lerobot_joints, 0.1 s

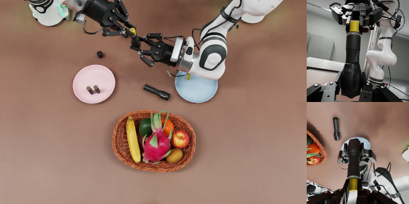R joints 42 -15 4 -136 54 150 119, 363 -55 373, 10 69 -72, -94 31 17, 18. L joints -13 33 -26 -122 -109 98 146, 349 -49 276, -24 -93 26, -94 29 18, 38. Camera 856 33 1050, -33 -2 -94, 0 100 -2
{"right_j1.pos": 42.5, "right_j2.pos": -15.5, "right_j3.pos": 4.3, "right_j4.pos": -135.9, "right_j5.pos": 53.8, "right_j6.pos": 149.5, "right_j7.pos": 119.4, "right_grip.pos": 20, "left_j1.pos": -12.5, "left_j2.pos": 33.1, "left_j3.pos": -26.2, "left_j4.pos": -121.9, "left_j5.pos": -108.6, "left_j6.pos": 97.9, "left_j7.pos": 145.9, "left_grip.pos": 42}

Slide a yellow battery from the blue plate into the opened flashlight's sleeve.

{"right_j1.pos": 42.4, "right_j2.pos": -15.0, "right_j3.pos": 3.6, "right_j4.pos": -135.1, "right_j5.pos": 54.2, "right_j6.pos": 148.0, "right_j7.pos": 118.4, "right_grip.pos": 0, "left_j1.pos": -12.4, "left_j2.pos": 33.2, "left_j3.pos": -26.2, "left_j4.pos": -122.1, "left_j5.pos": -108.7, "left_j6.pos": 97.9, "left_j7.pos": 146.0, "left_grip.pos": 0}
